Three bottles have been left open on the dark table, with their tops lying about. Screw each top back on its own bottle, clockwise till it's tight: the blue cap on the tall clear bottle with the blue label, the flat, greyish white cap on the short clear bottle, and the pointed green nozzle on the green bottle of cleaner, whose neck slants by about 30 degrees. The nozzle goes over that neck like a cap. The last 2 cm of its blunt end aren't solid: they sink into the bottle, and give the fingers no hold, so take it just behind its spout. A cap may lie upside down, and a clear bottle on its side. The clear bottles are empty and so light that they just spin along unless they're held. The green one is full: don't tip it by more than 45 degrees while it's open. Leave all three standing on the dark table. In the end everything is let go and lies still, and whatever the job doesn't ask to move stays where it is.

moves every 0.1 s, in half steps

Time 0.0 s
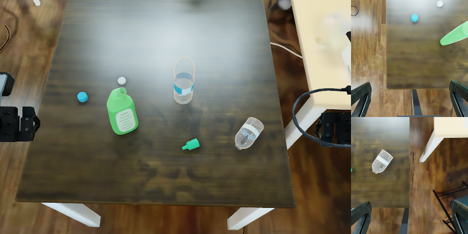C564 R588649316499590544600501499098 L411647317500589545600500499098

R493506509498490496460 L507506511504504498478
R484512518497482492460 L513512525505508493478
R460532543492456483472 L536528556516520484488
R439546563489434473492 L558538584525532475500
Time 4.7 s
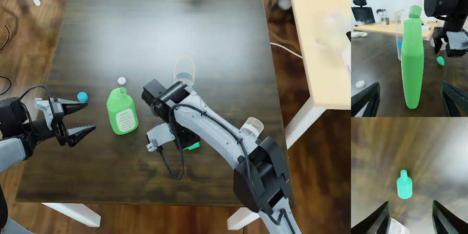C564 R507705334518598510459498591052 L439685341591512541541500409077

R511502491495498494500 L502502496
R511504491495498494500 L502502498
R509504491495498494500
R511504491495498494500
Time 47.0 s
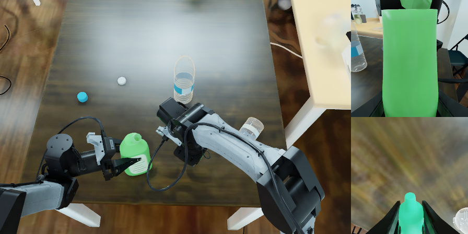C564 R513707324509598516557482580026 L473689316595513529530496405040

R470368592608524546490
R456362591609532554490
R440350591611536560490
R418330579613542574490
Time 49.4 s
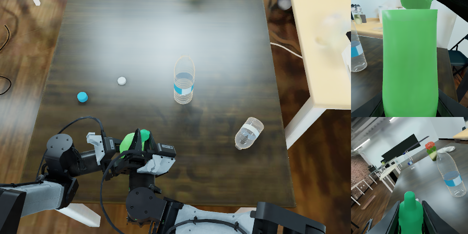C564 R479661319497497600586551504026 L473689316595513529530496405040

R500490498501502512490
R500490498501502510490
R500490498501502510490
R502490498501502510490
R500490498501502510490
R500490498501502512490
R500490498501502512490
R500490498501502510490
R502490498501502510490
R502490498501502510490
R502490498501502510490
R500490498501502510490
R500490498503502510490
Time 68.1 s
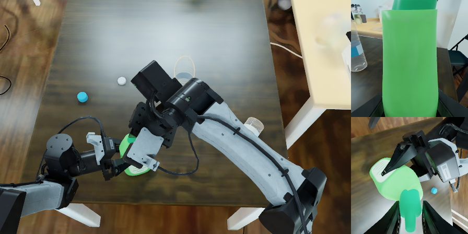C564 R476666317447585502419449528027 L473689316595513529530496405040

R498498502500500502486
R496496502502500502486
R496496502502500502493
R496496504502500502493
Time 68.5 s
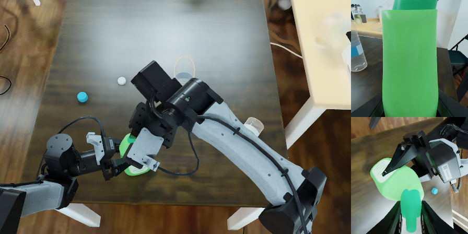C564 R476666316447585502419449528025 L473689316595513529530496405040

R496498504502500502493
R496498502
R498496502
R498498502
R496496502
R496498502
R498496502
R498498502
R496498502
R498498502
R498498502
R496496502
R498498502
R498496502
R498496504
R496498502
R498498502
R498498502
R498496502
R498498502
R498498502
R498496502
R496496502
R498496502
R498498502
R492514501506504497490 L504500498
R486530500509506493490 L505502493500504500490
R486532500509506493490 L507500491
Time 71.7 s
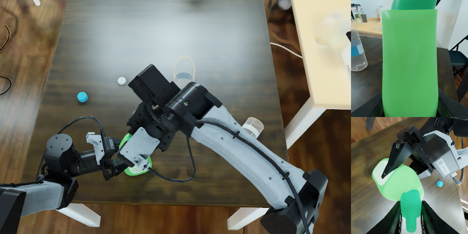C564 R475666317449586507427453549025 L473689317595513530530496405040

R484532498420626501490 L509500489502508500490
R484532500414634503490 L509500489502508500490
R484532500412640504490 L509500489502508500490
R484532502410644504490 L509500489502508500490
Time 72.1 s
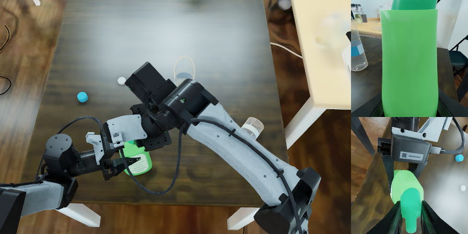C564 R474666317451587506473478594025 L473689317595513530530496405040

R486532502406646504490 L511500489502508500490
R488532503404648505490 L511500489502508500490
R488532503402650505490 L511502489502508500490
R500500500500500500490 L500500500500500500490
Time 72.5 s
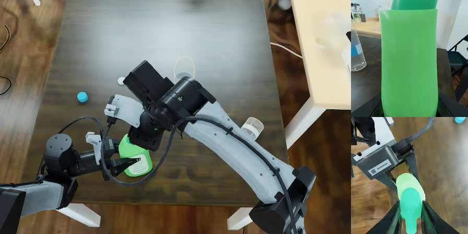C564 R474666317452588505526509596026 L473689316595513529530494405040

R500500500500500500490 L500500500
R500502500506488499490
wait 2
R496512498 L504500496500504500490
R490524499498494498490 L505500493
R490526499498494496490 L507500491502506500490
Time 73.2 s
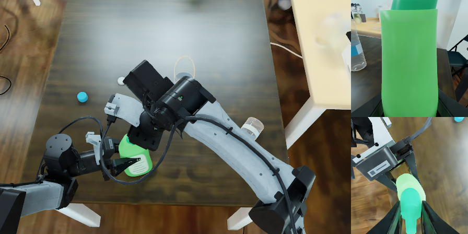C564 R474666317452587505525509596026 L473689316595513529530494405040

R490528499498494496490 L507500491502506500490
R490530499476528499490 L507500489502506500490
R490530501456564501490 L509500489502506500490
R490530501436596503490 L509500489502506500490
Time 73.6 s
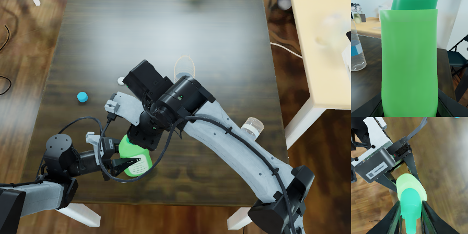C564 R474666317452588505535514593026 L473689316595513529530494405040

R490530503422618505490 L507500491502506500490
R500500500500500500490 L500500500500500500490
R500500500500500500490
R500500502504492500490
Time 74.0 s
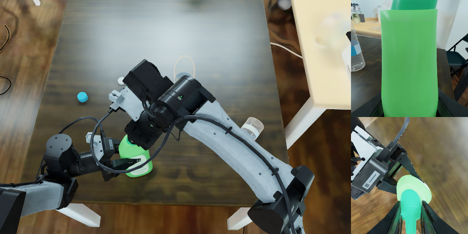C564 R473665317452588504550523583025 L473688316595513528529494404040

R500502502
hold
R506488501 L500504500498500500490
R512474501500498502490 L498508500496498500490
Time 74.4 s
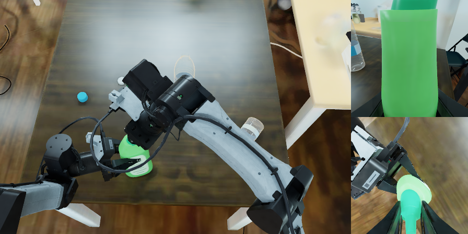C564 R473665317452588504550523583025 L473688316595513528529494404040

R514472500 L496512500494498501490
R514468498503498506490 L496514500492498503490
R512468497481532510490 L496516498492498503490
R512468499459566513490 L498516498492498503490
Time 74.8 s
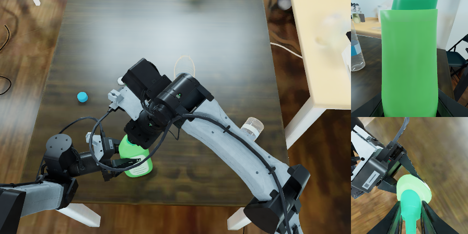C564 R474665317453588503552525582025 L473688316595513528529493404040

R512468499439598515490 L496516498492498503490
R500500500500500500490 L500500500500500500490
R500500500500500500490 L500500500500500500490
R500498500506490499490
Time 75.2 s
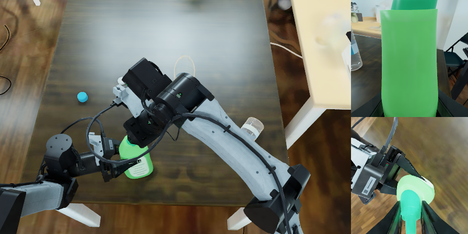C564 R474665317453588502562531572025 L473688315596513526527492404040

R502498504
R505498506
R505498506
R505498506
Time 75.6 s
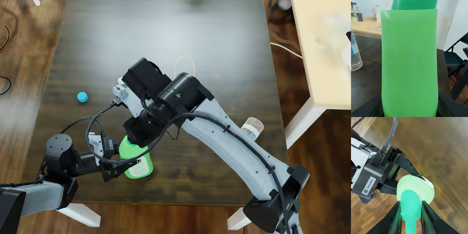C564 R474665317453588502562531572025 L473688315596513526527492404040

R505498506504496500527
R504498504504496500527
R503498506504498502519
R503498508
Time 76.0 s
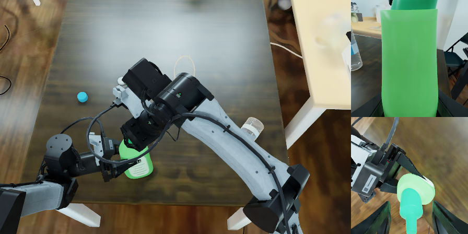C564 R474666316453588501561531572051 L473688315596513526527492404040

R503498510
R503496510
R501492510506500501500
R501492510506500501500
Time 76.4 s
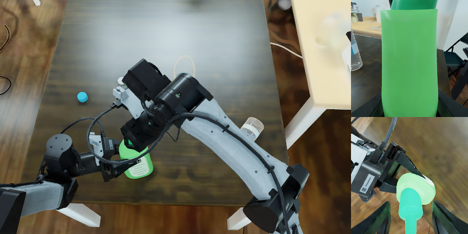C564 R474666316454589501562532572051 L473688315596513526527492404040

R507478509507500507538 L501500494506500501490
R515468510507500511538 L503498488510500503490
R531440523507500529520 L502498486514500502490
R544404535511500547500 L502498486514500502490
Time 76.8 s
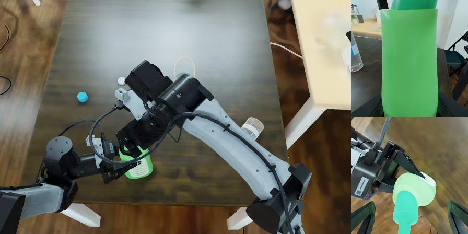C564 R476667316451587497560536571089 L474689314595513527528496404040

R554390587521502566500 L501498492510500501490
R548390627529504577500 L501498494506500501490
R552414643537498578500 L502498496504500500540
R554434643543494576500 L502498498504500500540
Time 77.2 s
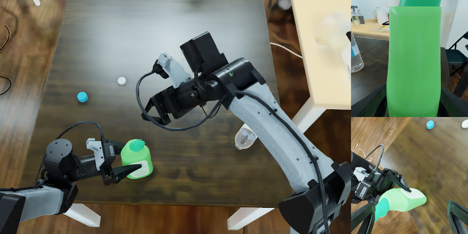C564 R488658335427568506553550568089 L473689313595513528529498404066

R572440625550490571500 L502494498504502500526
R585424611560488570500 L502488500506502499500
R584422603571486563500 L489484495506502499500
R579430600579486558500 L475478493508504497500
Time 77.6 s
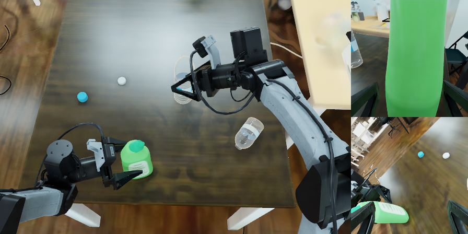C564 R504659355411542517539553575089 L473690312595515529530496405079

R566462591578484548500 L450470481510504497500
R560496588575484540500 L429468474510506497500
R551538583568484531500 L430470466508510497500
R549568575563486523500 L443478462506516497500
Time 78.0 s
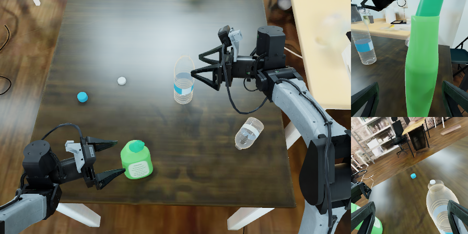C564 R513663369404519520526537589089 L461687312593514535535499406079

R549584561561490519500 L459484472498516498500
R550584551562492517500 L465476490496512498500
R544582533560492514500 L459462531482498500500
R541578522555492510500 L452454560466488504500
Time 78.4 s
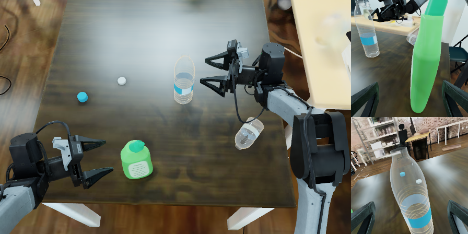C564 R520682378402507519520519596089 L453685314592519535536494407079

R531554507545494507500 L438452591445472508492
R524532499537498506500 L424460611427460514492
R516504496529500505500 L416480614410448520484
R512492497521502504500 L414496612396442524484
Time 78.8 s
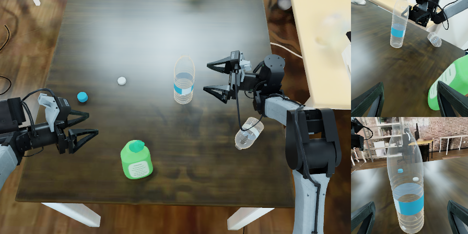C564 R522689378401502516516505599089 L442677334581539543555472421063

R510492501512504501500 L415522606388434526484
R510500501506504501500 L417540602386428529490
R510504503504506500500 L424564595389420534495
R512504503504506500500 L431576590396416540500
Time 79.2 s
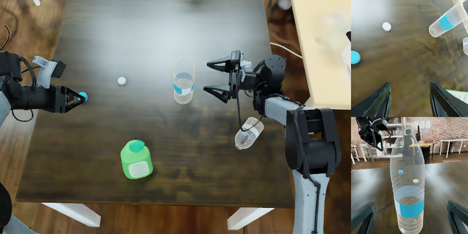C564 R522688377401501515515502599089 L429682355557573538582454466050

R513504505502506500500 L439590589409408548500
R511504505502506500500 L441596587420402555500
R511504505502506500500 L448600578438402559500
R511504505502506500500 L454598572453404564500
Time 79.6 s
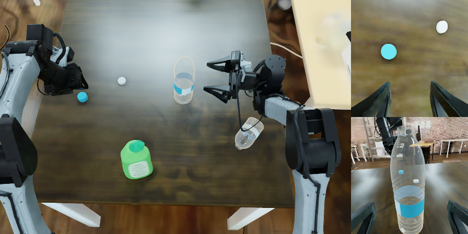C564 R522688377401501515515502599089 L424698371520595522596476517050

R513504505502506500500 L461574545470420554500
R511504505502506500500 L467548530483436542500
R513504505502508500500 L471518509493458527500
R513504505502508500500 L478498504498474516500
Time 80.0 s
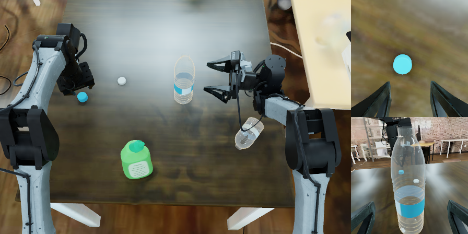C564 R522688377401501514514502599089 L422707376496599513591498542050

R513504505502508500500 L484494504501484508500
R511504507502508500500 L491496509502490504500
R513504507502508500500 L495498511504492502500
R511502507504506500500 L497498510504494502500
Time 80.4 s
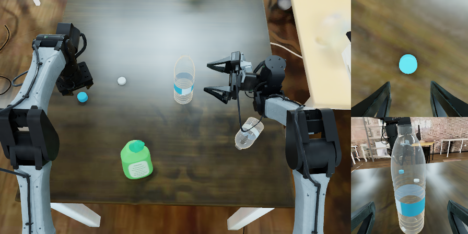C564 R522688377401501515515503599089 L421706375493599512589501546050

R511500507504506500500 L497500510504494500500
R509500507504506500500 L499500510
R509500507502506500500 L499500510
R509500507502506500500 L499500510
R509500507502506500500 L499500510
R509500507502506500500 L499500510
R509500507502506500500 L499500510
R509500507502506500500 L499500510
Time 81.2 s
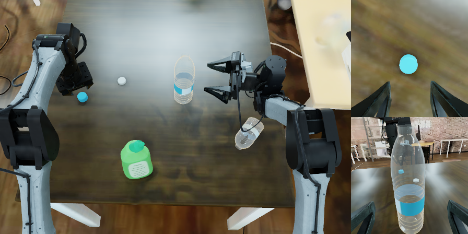C564 R523688377401501515515502599089 L421706375493599512589501546050

R507500505502506500500 L499500510
R504500504 L499500510
L499500510
R500496504 L499500510
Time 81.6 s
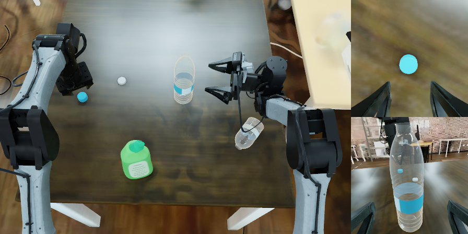C564 R524689377401501516516503599089 L421706375493599512589501546050

R500494502 L499500510
R500496502 L499500510
R500496502 L499500510
R500494502 L499500510
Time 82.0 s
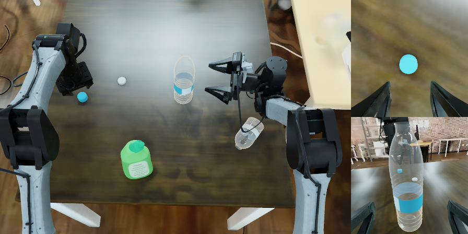C564 R524689378401501516516503599089 L421706376493599512588501547050

R500494502 L499500508
R500494502 L499500506
R500494502 L499502506
R500494500 L499502506
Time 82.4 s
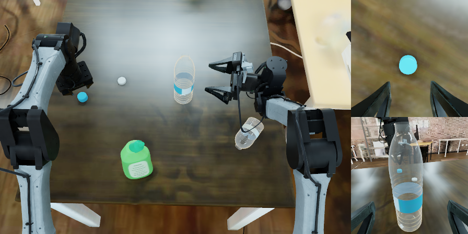C564 R524689378401501517517503599089 L421706376493599513588500548050

R472492505 L497524506
R443490510506500501500 L493546507
R425488514506500501500 L491562507
R413486516506498501500 L491564507
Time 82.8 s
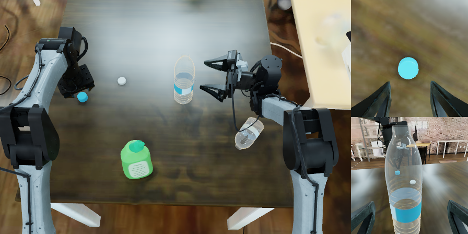C564 R518687379402500517517500598089 L420711376493599512588501548050

R421494515 L489556513
R437504517500502500500 L489552513
R454510519 L491546513
R460512519 L491542509
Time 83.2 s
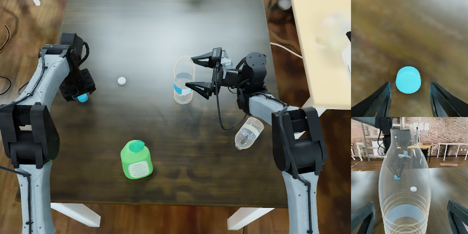C564 R509686380401500517517497598089 L420717377493599513588500548050

R465510514 L493536507
R469510509 L492530505
R475508507 L492526503
R481508506 L494522501
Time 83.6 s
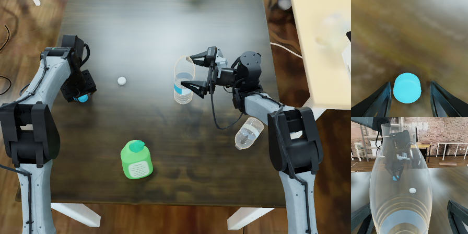C564 R505686381402500518518498598089 L420719378493599514588500548050

R485508506 L494520499
R486508504 L494518499
R486508504500498500495 L494518497498502500495
R486508504500498500495 L494516497498502500495
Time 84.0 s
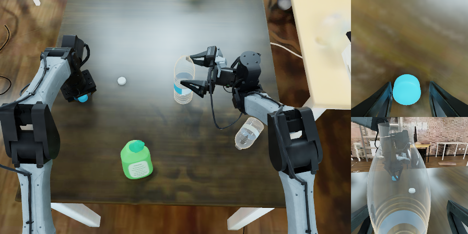C564 R505687382402500519519498598086 L420720378493599514588499548047

R486508504500498500489 L494518497496502500489
R486508502500498500489 L494516497498502500489
R486506502500498500489 L494514497498502500489
R488506499500498500489 L494512497498502500489
